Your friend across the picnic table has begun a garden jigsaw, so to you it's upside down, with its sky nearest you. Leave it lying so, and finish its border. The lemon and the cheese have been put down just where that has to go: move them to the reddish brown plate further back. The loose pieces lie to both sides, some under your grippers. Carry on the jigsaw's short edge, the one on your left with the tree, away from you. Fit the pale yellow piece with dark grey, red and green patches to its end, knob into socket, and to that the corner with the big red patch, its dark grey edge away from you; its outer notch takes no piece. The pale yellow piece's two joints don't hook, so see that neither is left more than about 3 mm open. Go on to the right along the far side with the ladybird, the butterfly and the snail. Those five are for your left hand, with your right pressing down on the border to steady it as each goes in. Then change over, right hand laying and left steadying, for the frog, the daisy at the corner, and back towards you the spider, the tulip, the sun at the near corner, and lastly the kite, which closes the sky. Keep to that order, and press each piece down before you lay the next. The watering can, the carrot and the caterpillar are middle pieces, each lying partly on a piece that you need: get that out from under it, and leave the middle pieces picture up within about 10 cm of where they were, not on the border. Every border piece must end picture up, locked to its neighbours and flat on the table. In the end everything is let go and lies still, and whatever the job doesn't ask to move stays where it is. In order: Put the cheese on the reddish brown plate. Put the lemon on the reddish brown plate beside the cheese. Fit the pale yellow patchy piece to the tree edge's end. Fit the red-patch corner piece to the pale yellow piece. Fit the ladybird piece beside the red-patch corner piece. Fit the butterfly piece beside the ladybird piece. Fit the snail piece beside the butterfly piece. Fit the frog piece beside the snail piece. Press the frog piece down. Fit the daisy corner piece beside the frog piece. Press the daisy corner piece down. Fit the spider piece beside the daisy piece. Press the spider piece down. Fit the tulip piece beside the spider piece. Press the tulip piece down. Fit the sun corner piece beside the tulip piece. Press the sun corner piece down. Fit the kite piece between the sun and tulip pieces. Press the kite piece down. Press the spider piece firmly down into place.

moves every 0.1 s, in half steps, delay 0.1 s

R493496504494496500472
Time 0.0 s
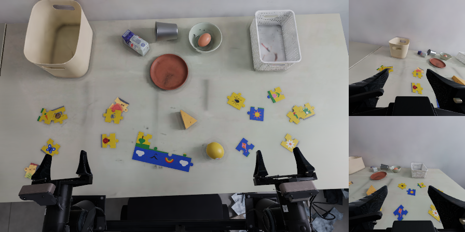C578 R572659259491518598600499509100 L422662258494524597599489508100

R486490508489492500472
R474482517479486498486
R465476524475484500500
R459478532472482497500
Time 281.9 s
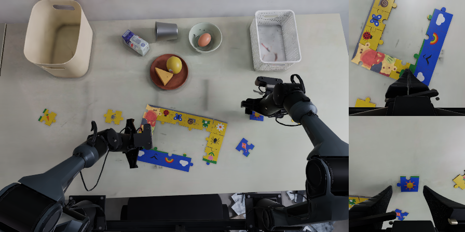C578 R576701296500600501599500486076 L471706268535593505510501400000

R500526497 L496508493
R500522497 L494508494
R500520497496500499500 L494508494
R500516497 L496508493
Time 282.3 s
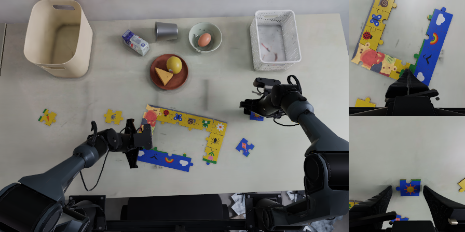C578 R576705297500600501599500486076 L471706268535593505510501400000

R501512496 L496508493
R501506499 L496508493
R501506499 L496508493
R501506499 L494508494
R501506499 L494508494
R501506499499498499495 L496508493
R501504499499498499495 L496508493
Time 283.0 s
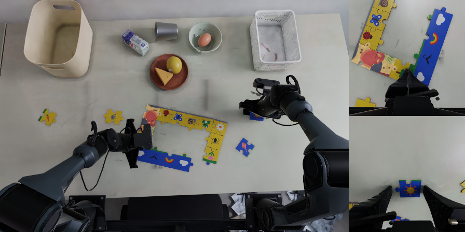C578 R575706296500600500599500485075 L471706268535593505510501400000

R501504499499500499495 L496508493
R503504497500500500495 L494508494
R503504497500500500495 L494508494
R504504499499500499495 L496508493
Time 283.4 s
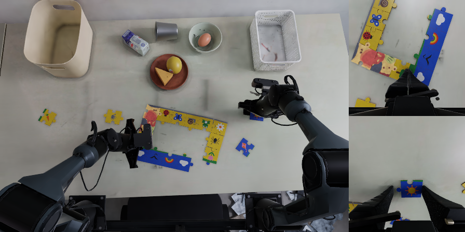C578 R575706297500600500599500486068 L471706268535593505510501400000

R506504497499500499495 L496508493
R506504497500500500495 L496508493
R506504497497500500495 L494508494
R507504496497500500495 L494508494
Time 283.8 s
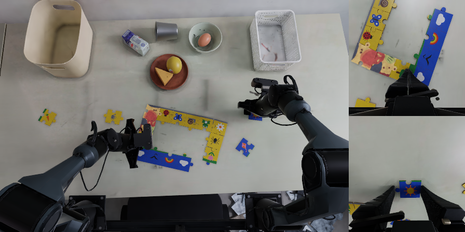C578 R574706297500600500599500486062 L471706268535593505510501400000

R507504496497500500495 L496508493
R507504496497500500495 L496508493
R507504493497500500509 L496508493
R507504493497500500495 L496508493
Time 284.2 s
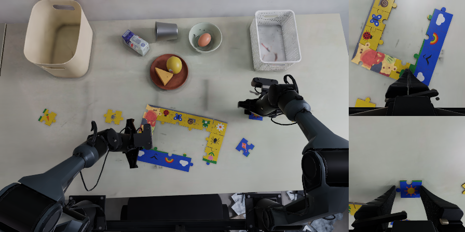C578 R574706297500600500599500486058 L471706268535593505510501400000

R507504493497500500495 L496508493
R506492492500502500495 L494508494
R506478492500500500495 L494508494
R507466490500500500495 L496508493
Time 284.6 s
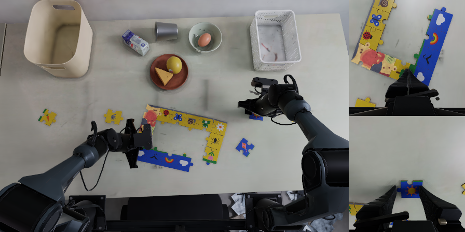C578 R575706297500600501599500486053 L471706268535593505510501400000

R506454489499500501495 L496508493
R501458493501500501495 L496508493
R499466496501500501495 L494508494
R499472501501500501495 L494508494
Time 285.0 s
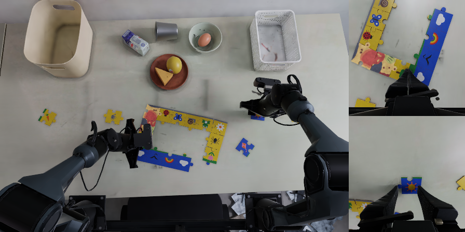C578 R576703296500600500599500485046 L471706268535593505510501400000

R499474501501500501495 L494508494
R497474503 L496508493
R497476503 L496508493
R497480503 L496508493
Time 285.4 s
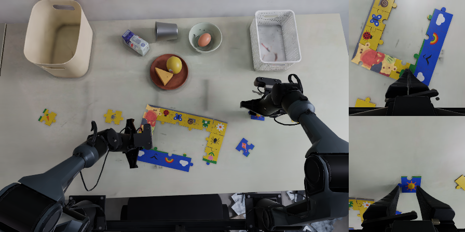C578 R576702296500600499599500485041 L471706268535593505510501400000

R499488501 L496508493
R497494500 L496508493
L494508494
L494508494
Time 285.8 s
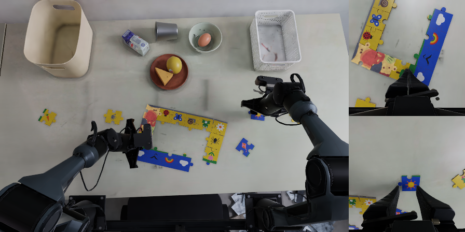C578 R576700296500600500599500486041 L471706268535593505510501400000

L494508494
L496508493
R500500500501500501536 L496508493
R500500500500500500536 L496508493
R500502500500500500521 L496508493
L496508493
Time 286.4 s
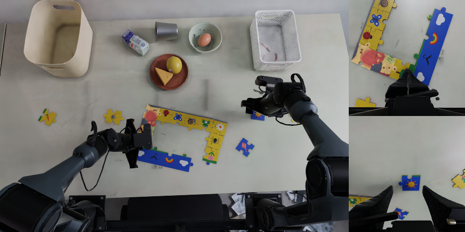C578 R576700296500600500599500486074 L471706268535593505510501400000

L494508494
L494508494
L494508494
L496508493
L496508493
L496508493
L496508493
L496508493
L494508494
L494508494
L496508493
L496508493
L496508493
L494508494
L494508494
L496508493
R503512500 L496508493
R507524501 L496508493
R507530501 L496508493
R506530503 L494508494
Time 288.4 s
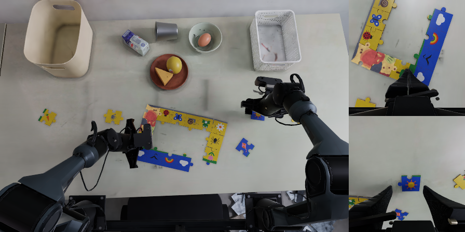C578 R576702296500600499599500485075 L471706268535593505510501400000

R504524504 L494508494
R504520504501498499500 L496508493
R503516506 L496508493
R501514504 L496508493
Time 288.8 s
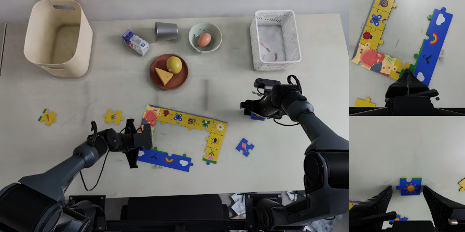C578 R576706296500600499599500485075 L471706268535593505510501400000

R503508503 L494508494
R503508503 L494508494
R503508503 L494508494
R503508503 L496508493
R503508503501500499495 L496508493
R503508503501500499495 L496508493
R503508503500500500495 L496508493
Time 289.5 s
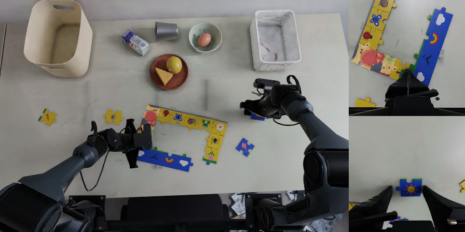C578 R576706296500600499599500485073 L471706268535593505510501400000

R501506501500498500495 L496508493
R503506500499498499495 L494508494
R503506500499500499495 L494508494
R504506499499500499495 L494508494
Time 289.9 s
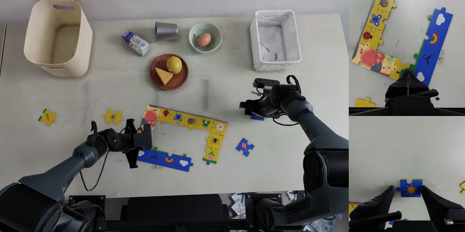C578 R576706297499600500599501486066 L471706268535593505510501400000

R504506499499500499495 L496508493
R504506499499500499495 L496508493
R504506499499500499495 L496508493
R504504499499500499495 L494508494
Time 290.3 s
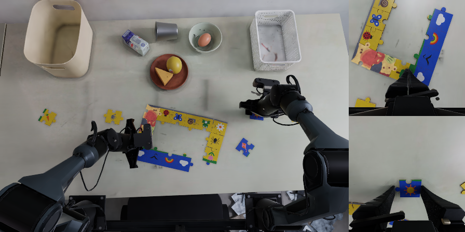C578 R576706297499600500599501486061 L471706268535593505510501400000

R504504499499500499495 L496508493
R504504499499500499509 L496508493
R504504499 L496508493
R504492496500500500500 L494508494
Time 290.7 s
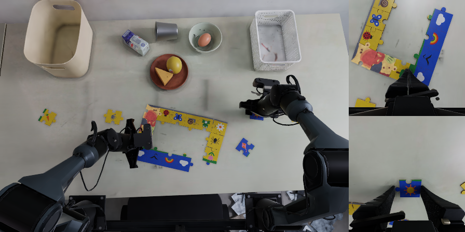C578 R576706297499600500599501486061 L471706268535593505510501400000

R504478496 L494508494
R504466496 L494508494
R503454494 L496508493
R499456499 L496508493
R496460504 L496508493
